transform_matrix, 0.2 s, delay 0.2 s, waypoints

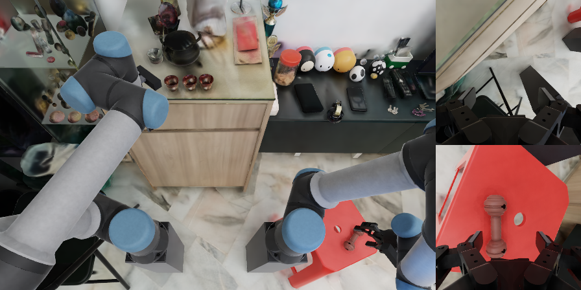R 33 -582 83, 27 36 -89, 63 64 45, 74. L 324 253 442, -3 1 -100, -67 -74 1, 85. Camera -152 18 1104, 51 -2 -86, 0 -100 2
right matrix: -0.729 0.627 0.274 0.033 0.683 0.637 0.357 -0.582 0.049 0.447 -0.893 0.083; gripper: 0.074
left matrix: 0.743 -0.669 -0.026 0.324 -0.669 -0.744 0.006 0.253 -0.023 0.012 -1.000 0.442; gripper: 0.085

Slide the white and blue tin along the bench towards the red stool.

right matrix: -0.722 0.634 0.276 0.032 0.690 0.633 0.351 -0.584 0.048 0.444 -0.895 0.085
